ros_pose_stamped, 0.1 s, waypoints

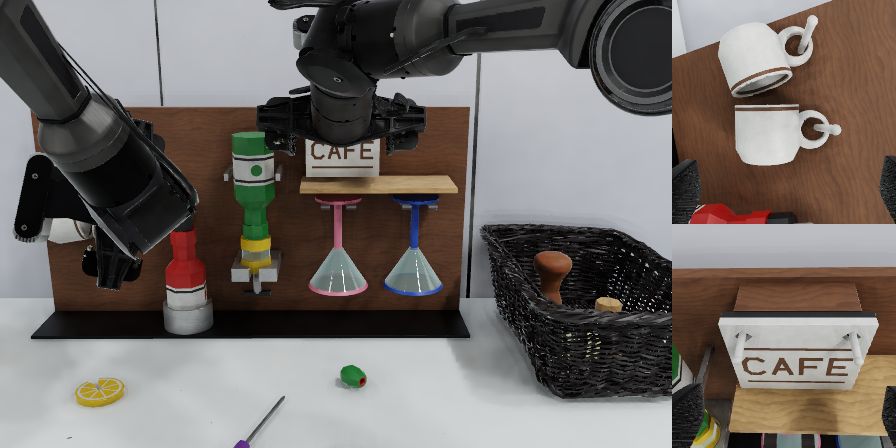R 554 10 232, 87 -1 -49, -2 -100 -1, 99. L 527 247 173, 91 36 -22, 30 -20 93, 96. Camera -185 29 355, 96 -2 -28, -2 -100 0
right_pose: {position: {x: 0.5540, y: 0.0098, z: 0.2319}, orientation: {x: 0.863, y: -0.010, z: 0.505, w: 0.002}}
right_gripper: {position: 0.0992}
left_pose: {position: {x: 0.5274, y: 0.2470, z: 0.1727}, orientation: {x: 0.531, y: 0.573, z: 0.563, w: 0.271}}
left_gripper: {position: 0.0959}

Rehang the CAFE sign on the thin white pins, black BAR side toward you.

right_pose: {position: {x: 0.5796, y: 0.0072, z: 0.2157}, orientation: {x: 0.865, y: -0.010, z: 0.501, w: 0.004}}
right_gripper: {position: 0.0998}
left_pose: {position: {x: 0.5277, y: 0.2466, z: 0.1729}, orientation: {x: 0.531, y: 0.575, z: 0.560, w: 0.272}}
left_gripper: {position: 0.0962}
